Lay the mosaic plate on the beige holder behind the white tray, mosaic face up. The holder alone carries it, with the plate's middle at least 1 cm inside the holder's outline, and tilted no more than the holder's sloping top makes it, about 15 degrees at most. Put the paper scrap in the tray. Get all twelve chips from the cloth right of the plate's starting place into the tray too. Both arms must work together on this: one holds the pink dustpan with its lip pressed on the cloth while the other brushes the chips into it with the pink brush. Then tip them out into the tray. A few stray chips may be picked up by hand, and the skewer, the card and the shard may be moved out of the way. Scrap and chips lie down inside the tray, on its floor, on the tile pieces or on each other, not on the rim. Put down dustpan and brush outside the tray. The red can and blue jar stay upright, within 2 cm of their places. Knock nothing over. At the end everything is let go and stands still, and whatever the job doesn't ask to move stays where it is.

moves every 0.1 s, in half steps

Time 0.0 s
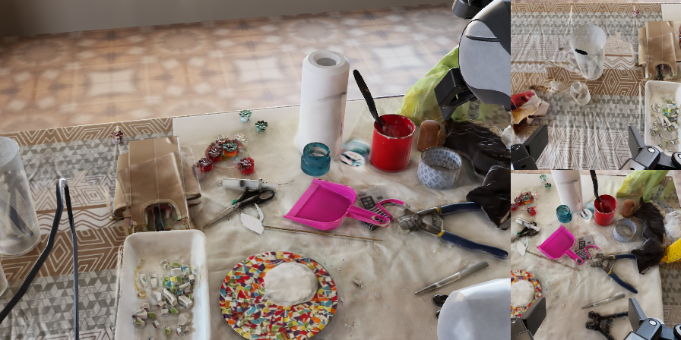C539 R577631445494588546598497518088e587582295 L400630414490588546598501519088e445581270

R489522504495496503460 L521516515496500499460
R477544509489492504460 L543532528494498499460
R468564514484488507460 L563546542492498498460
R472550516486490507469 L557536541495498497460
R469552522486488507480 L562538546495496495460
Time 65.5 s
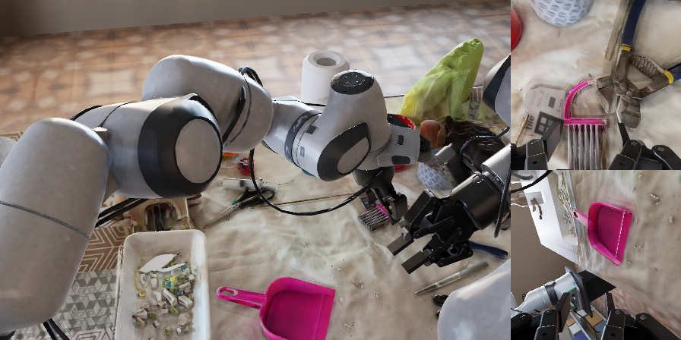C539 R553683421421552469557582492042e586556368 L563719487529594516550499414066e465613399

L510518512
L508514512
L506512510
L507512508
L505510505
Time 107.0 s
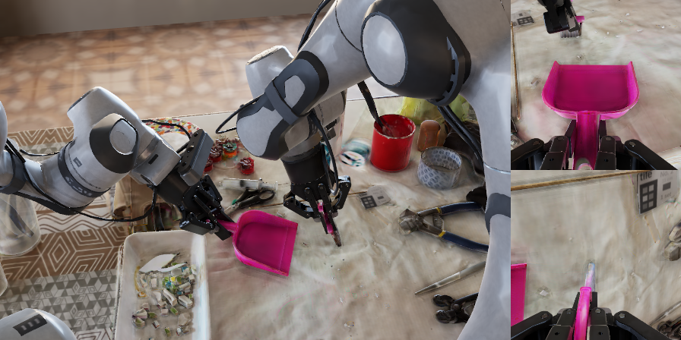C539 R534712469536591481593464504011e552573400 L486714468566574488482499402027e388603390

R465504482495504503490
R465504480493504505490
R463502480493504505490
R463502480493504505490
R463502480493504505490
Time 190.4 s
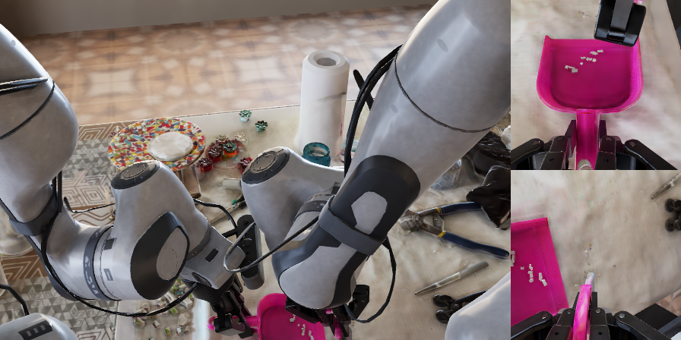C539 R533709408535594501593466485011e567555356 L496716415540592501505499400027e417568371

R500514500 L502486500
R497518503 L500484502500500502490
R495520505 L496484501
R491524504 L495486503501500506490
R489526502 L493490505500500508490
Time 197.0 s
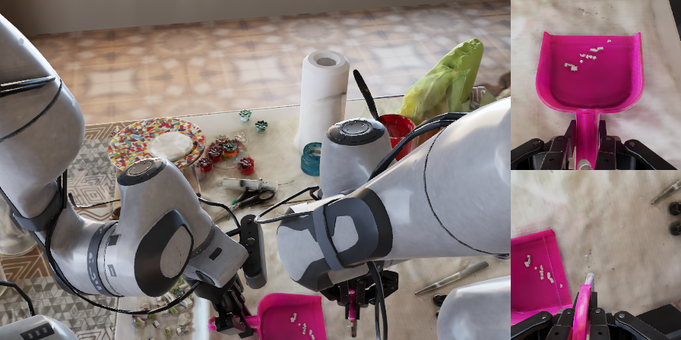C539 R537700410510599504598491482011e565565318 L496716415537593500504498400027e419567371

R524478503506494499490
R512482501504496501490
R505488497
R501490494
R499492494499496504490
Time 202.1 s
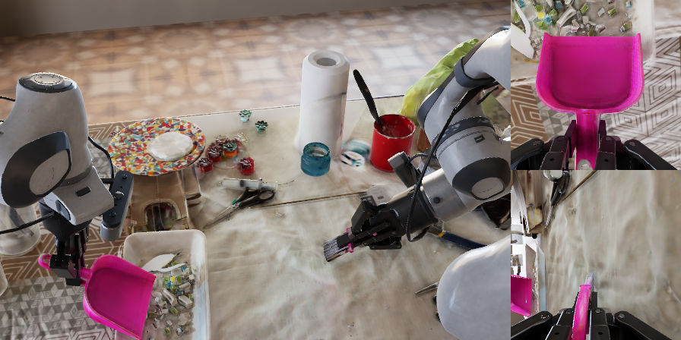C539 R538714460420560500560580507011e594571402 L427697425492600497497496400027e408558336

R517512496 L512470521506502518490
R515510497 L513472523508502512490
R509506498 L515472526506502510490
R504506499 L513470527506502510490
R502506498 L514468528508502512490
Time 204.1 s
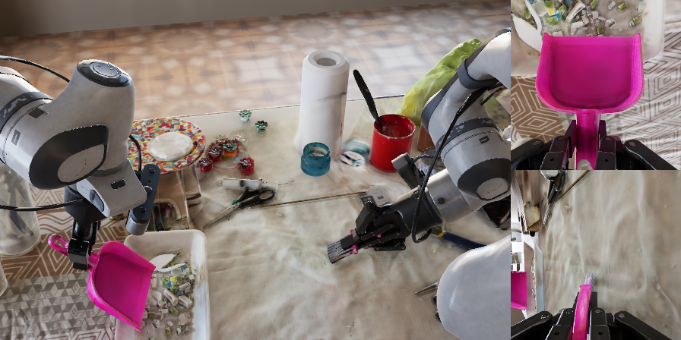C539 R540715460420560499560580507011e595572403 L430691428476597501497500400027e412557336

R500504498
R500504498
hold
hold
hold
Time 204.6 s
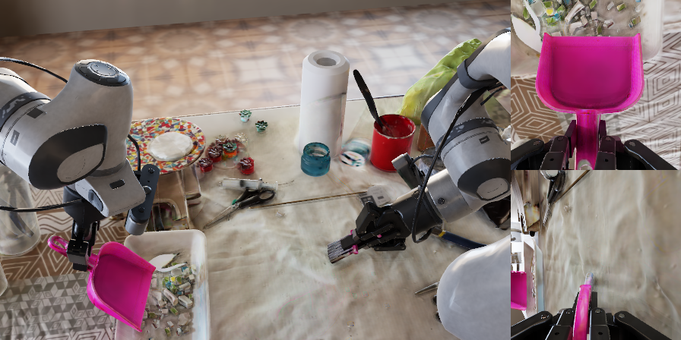C539 R540715460420560499560580507011e595572403 L430691428476597500497499400027e412557336

hold
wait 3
R500504498500500500519
R500504498500500500519
R500502498500500500519
R492494500501500504510
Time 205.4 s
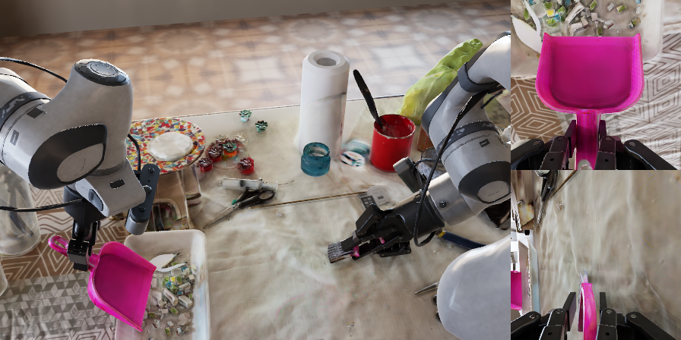C539 R541717459421561498561579506029e595573403 L430691428477597500497499400027e412557336

R489486504
R491488504
R491488504
R491488504
R491488504
R491488504
R493488505
R495488505
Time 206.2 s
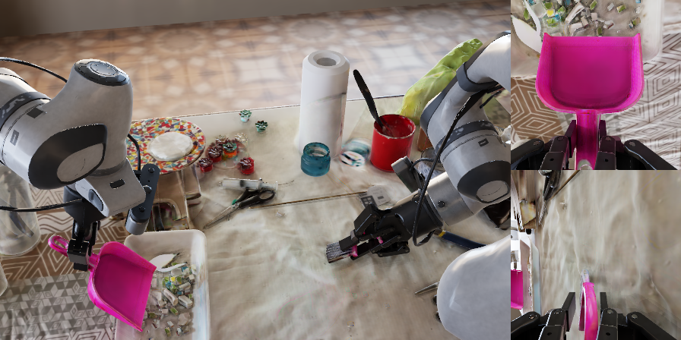C539 R540717459420560498560580507030e595573403 L430691428477597500497499400027e411557336

R509488506 L507502504499502484490
R523486507 L515502507499502469490
R538486506 L530504511499504459490
R548484504 L540502513498504453490
R553482501 L566508508499504457490
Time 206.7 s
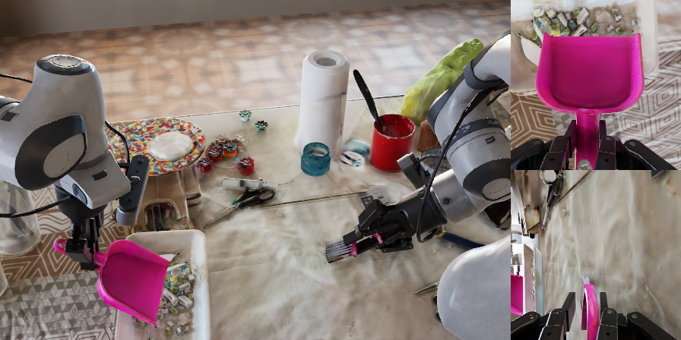C539 R543715461419559500559580507030e596572403 L434692429496600498496498400027e407559336

R554480497 L585514506500502463490
R546480496 L587518504500502473490
R546470494 L592524501501502478490
R548462494 L592526501500502482490
R553456493497498497500 L590528501500500482490
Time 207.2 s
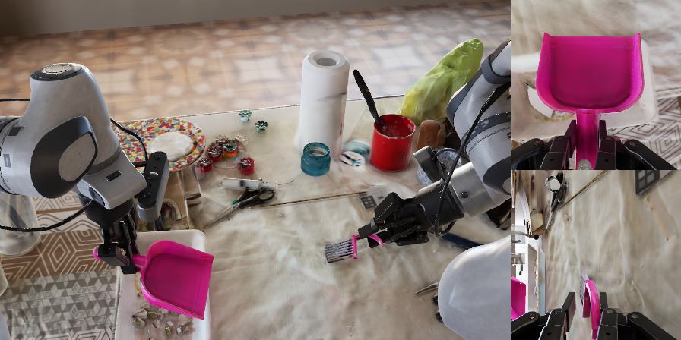C539 R550711463419558501558581509030e597571400 L451695429516599497495498400027e403560342

R555446493495498495500 L590530501499500484490
R555438493493498494500 L587532503501500484490
R553434493493500494500 L585534504501500486490
R543434491493500496500 L585534504501500486490
R536436487493500496500 L585534504501500486490
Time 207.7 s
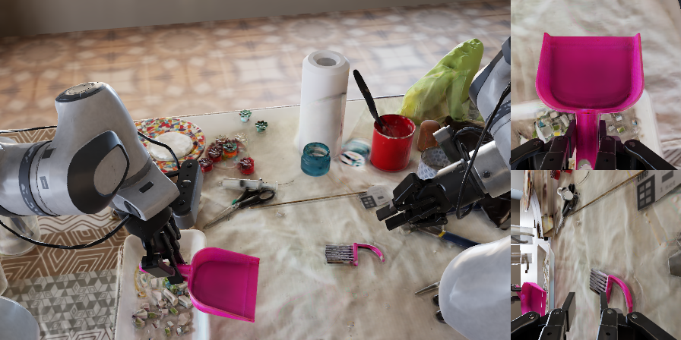C539 R557701464419558501558581509030e596566394 L469700428530595496495498400027e405562352

R530440486493500496500 L583530506501500486490
R526450485493500494500 L584532510501500488490
R524456483493500494500 L587532513501500486490
R522466482493500494500 L581530513501500488490
R521476480491500494500 L581532513500500490490
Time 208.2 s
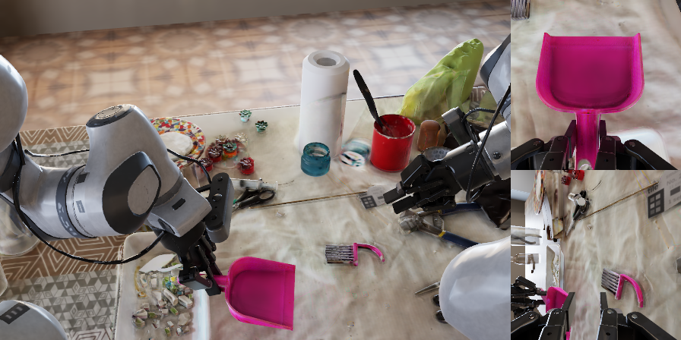C539 R559692465419558501558581510030e593563388 L484707428537593496493499400027e408566364

R519484479491500494500 L577532515500498492490
R519490478491500496500 L570530515499496494490
R517494479493500496500 L557522512497494495490
R517496479493500496500 L545520512499494496490
R517498479493500494500 L536520512498494498490
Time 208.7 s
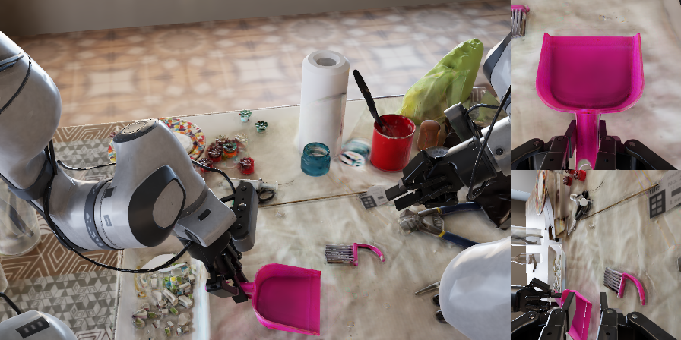C539 R559691465419558501558581509030e593562387 L494713430540591496492499400027e412571374

R517498479493500494500 L530520511
R515498479493500494500 L529518508
R512498482495500497500 L527512508498496498490
R509498488 L519512506
R503498495 L513514507
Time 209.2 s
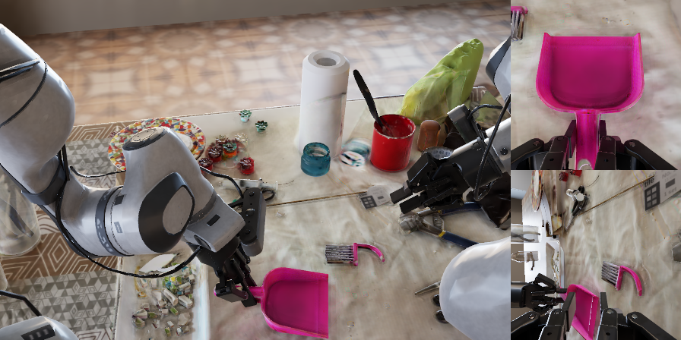C539 R561691463420560499559580507030e592562386 L497716430542591495493498400027e413574378

L509516506
L509516504
L509510504
L509504504
L509500504
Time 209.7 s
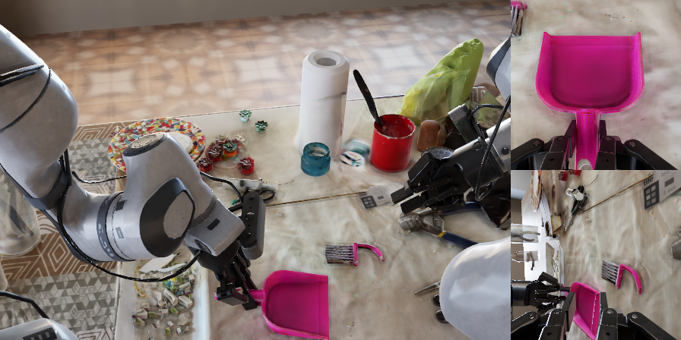C539 R561690462420560499560580507030e592562385 L498718431542591495494498400027e414575381

L508500502
L508500502
L506500501
L504500501
hold
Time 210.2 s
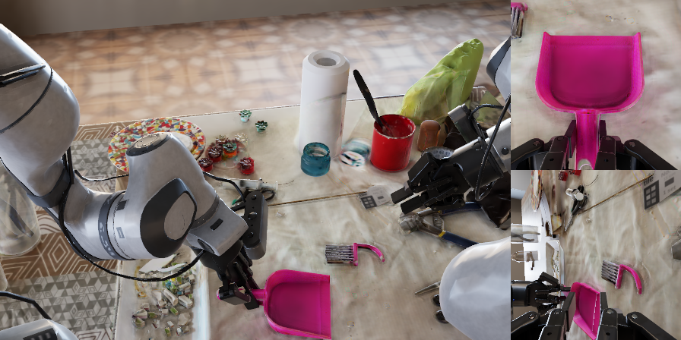C539 R561690462420560499560580507030e592562385 L499718431542591496494498400027e414576381

hold
hold
hold
L500500500500500498517
L500500500500500498517
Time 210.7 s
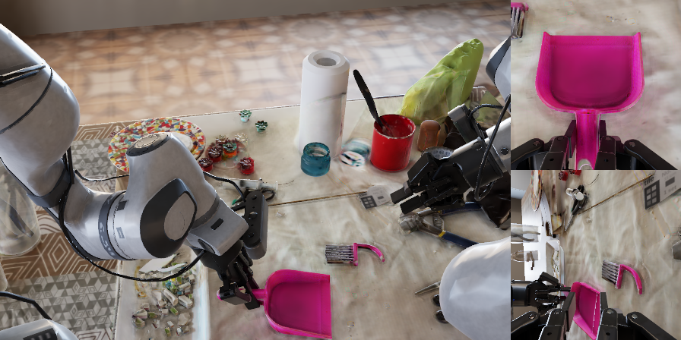C539 R561690462420560499560580507030e592562385 L499718431542591496494498400030e414576381

L500500500500500500517
L498500500500500500511
hold
hold
hold
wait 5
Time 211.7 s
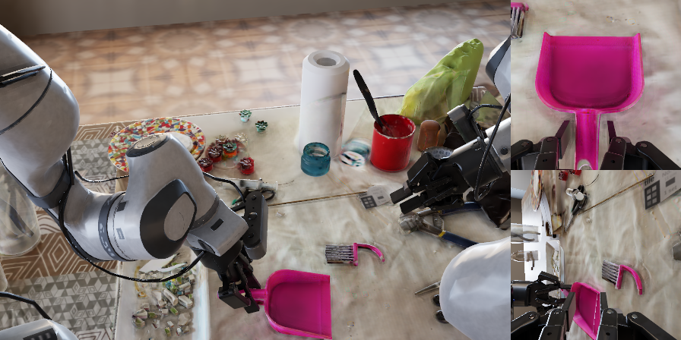C539 R561690462420560499559580507030e592562386 L499718431542591496495498400044e414576381

L494474501
L487450501
L473434494
L455430482498502502500
L428442464498502502500
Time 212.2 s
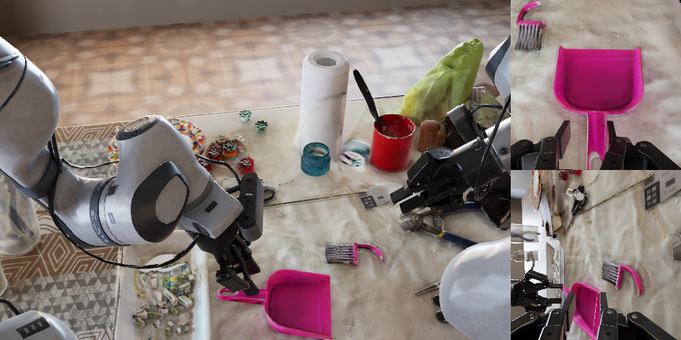C539 R561691463420560499559580507030e592562386 L498709433545589498496500400044e408573375

L411458450498502500500
L419476448
L418494445498502500500
L420502444
L442504455
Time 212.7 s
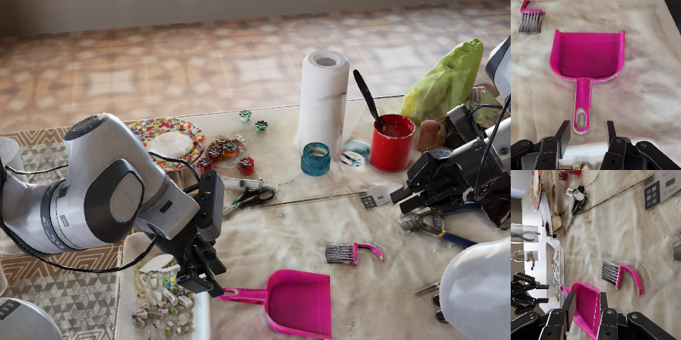C539 R561691463420560499559580507030e592562386 L483704427547588499497501400044e397570363

L446510458498504500500
L451516463498506500500
L452518465498506500500
L467512472498506500500
L473510476498506500500
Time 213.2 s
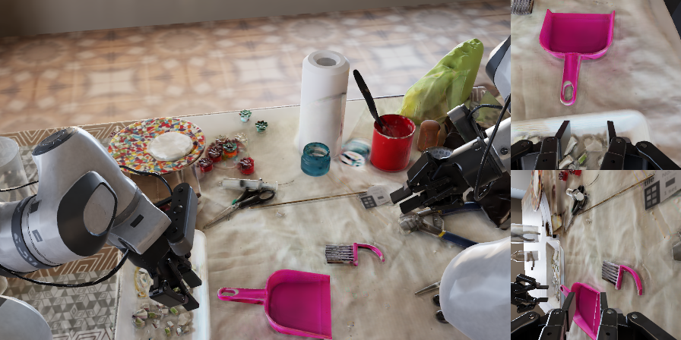C539 R561691463420560499559580507030e592562386 L474707423547588499498500400044e393570357

L478510479498506500500
L478510479498506500500
L480510479498506500500
L479510481498506500500
L479510481498506500500
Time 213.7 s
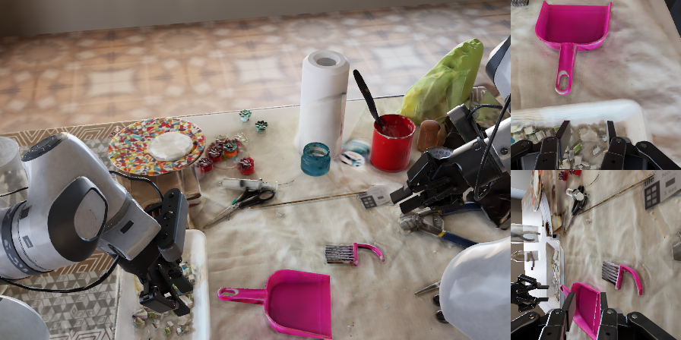C539 R561691463420560499559580507030e592562386 L471709422547589499498500400044e392570356

L479510481498508498500
L481510482498508498500
L487508483498506498500
L493504484498506498500
L499502485498506498500
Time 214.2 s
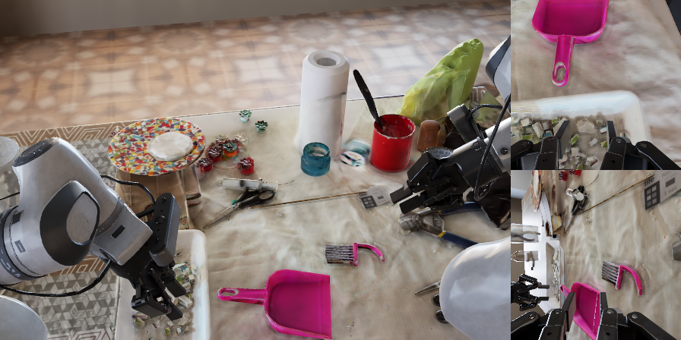C539 R561691463420560499559580507030e592562386 L468710421547588499498500400044e390570355

L499502487498506500500
L501502488498506500500
L500502490498506500500
L500500490
L499500494
hold
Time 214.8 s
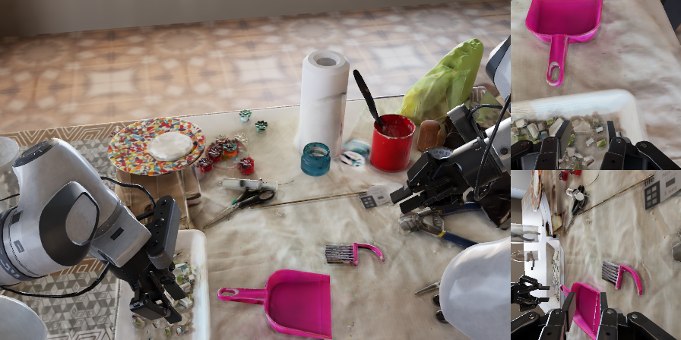C539 R561691463420560499559580507030e592562386 L468710419547588497495499400044e390570355

hold
hold
hold
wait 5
L500508502500500500460
L502518502500500500460
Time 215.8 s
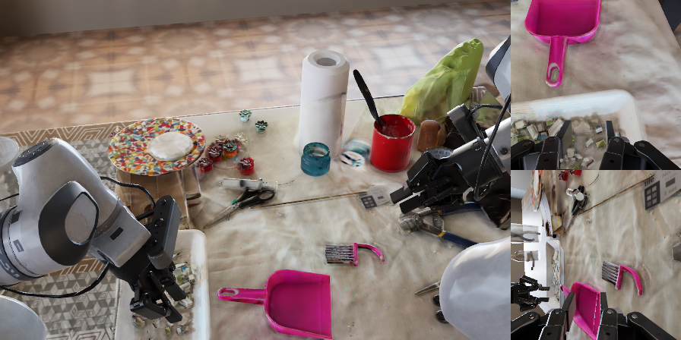C539 R561691463420560499559580507030e592562386 L468710419547588497495499400037e390571355

L502526502500500500460
L505532505502500500468
L508532512504500499477
L509532516504500499486
L506528518504500499495
